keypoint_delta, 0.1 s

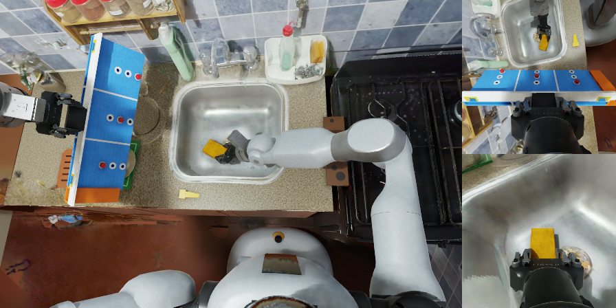R -219 1080 315, -62 75 23, 53 18 83, 55. L -474 589 274, -1 97 26, -21 25 -94, 56. Camera 1363, -15 95 27, 99 16 0

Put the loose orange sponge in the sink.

R499508501503501504496498495 L500500500508490539491511461
